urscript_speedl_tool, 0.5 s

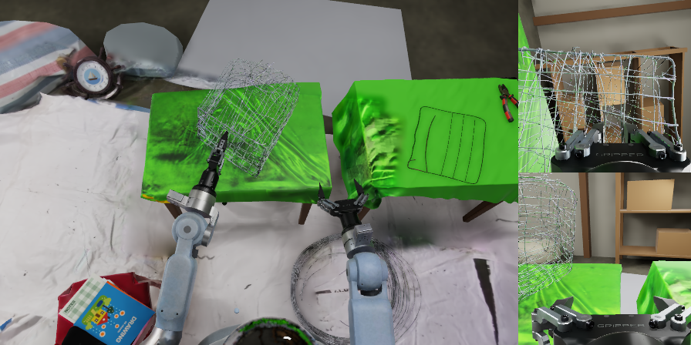R 228 1100 481, -14 25 96, 99 1 14, 103. L -101 1018 586, 29 -3 96, 10 -99 -6, 26. Camera 1231, 0 91 42, 100 0 0

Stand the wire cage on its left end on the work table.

speedl(in_tool([0.000, 0.000, 0.000, 0.00, 0.00, 0.00]), a=5) # right
rq_move(0) # right
speedl(in_tool([0.011, -0.014, 0.008, -0.03, 0.09, -0.26]), a=5) # left
rq_move(255) # left
